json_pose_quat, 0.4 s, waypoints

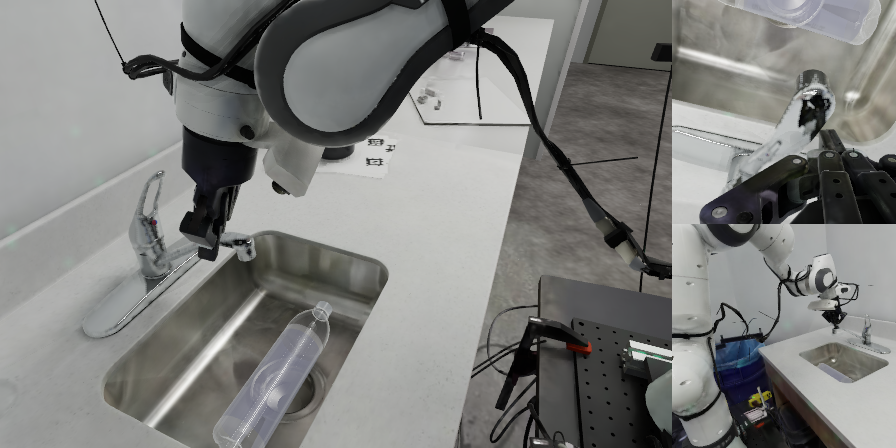R 634 154 138, 24 7 -97, -23 97 1, 0. Camera 347 478 460, 29 -77 -57, -93 -36 0
{"arm": {"position": [0.634, 0.154, 0.138], "rotation": [0.125, -0.115, 0.985, 0.022], "gripper": 0.000}}

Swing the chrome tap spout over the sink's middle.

{"arm": {"position": [0.622, 0.142, 0.137], "rotation": [0.129, -0.109, 0.986, 0.014], "gripper": 0.001}}
